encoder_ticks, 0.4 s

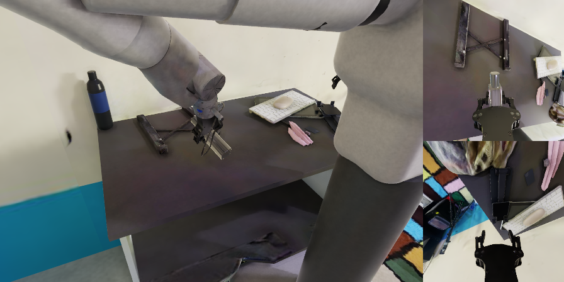R joints 99 76 -122 -114 -34 -16 48, 384 -321 116, 32 4 -95, 38 91 17, 69. L joints 13 97 27 -132 -125 3 28, 314 255 90, 47 -25 -85, 16 -92 36, 36. Camera -260 491 472, 77 -33 -55, -39 -92 0
3173,2911,656,750,1665,1867,2594,69,2194,3147,2358,543,628,2083,2365,36

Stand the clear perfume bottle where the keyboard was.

3173,2911,656,750,1665,1867,2594,70,2370,3201,2406,512,937,1822,2190,14
